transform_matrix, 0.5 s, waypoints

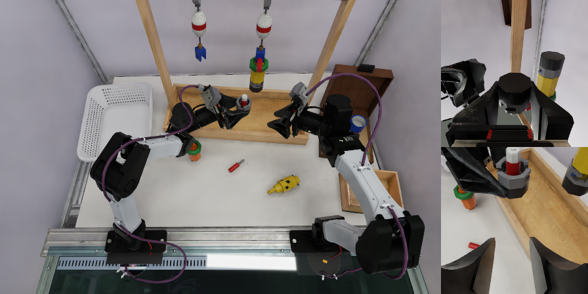R 315 -143 259, 53 83 -19, 84 -54 3, 40. L 371 -48 246, 34 -92 21, 94 34 0, 47. Camera -180 3 948, 50 2 -87, 0 -100 -2
right matrix: 0.082 0.844 0.530 0.315 0.178 -0.536 0.825 -0.143 0.981 0.027 -0.194 0.259; gripper: 0.040
left matrix: 0.069 0.939 0.337 0.371 -0.198 0.343 -0.918 -0.048 -0.978 -0.003 0.209 0.246; gripper: 0.047

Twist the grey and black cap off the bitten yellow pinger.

right matrix: -0.011 0.905 0.426 0.362 -0.010 -0.426 0.905 -0.090 1.000 0.005 0.014 0.319
left matrix: 0.060 0.938 0.340 0.372 -0.194 0.345 -0.918 -0.048 -0.979 -0.011 0.203 0.242; gripper: 0.032
